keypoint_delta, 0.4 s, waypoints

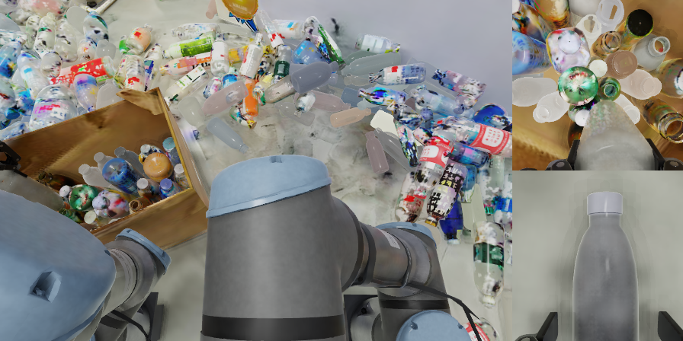R 11 920 41, 0 100 0, 20 0 98, 87. L -543 609 214, 7 100 -4, -45 0 -89, 59. Camera 961, 0 93 38, 100 0 0

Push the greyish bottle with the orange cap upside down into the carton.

R499520500499500496501500504 L504524501518500536482500466
